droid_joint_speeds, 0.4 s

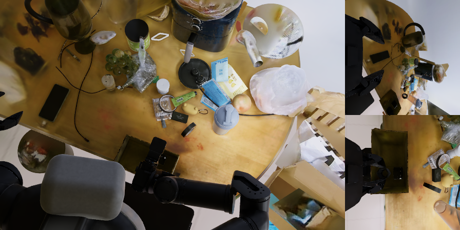R joints -62 -39 113 -130 -123 -15 -78, 232 -65 50, 18 0 -98, -2 -100 0, 40. L joints 33 8 60 -140 0 45 -77, 265 448 234, 75 -30 -59, -37 -93 0, 92. Camera 131 -184 1410, 24 9 -97, 37 -93 0

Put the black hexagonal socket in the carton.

[0.02, 0.01, 0.01, 0.04, 0.01, 0.00, 0.03, 1.00, 0.00, 0.00, 0.00, 0.00, 0.00, 0.00, 0.00, 0.00]
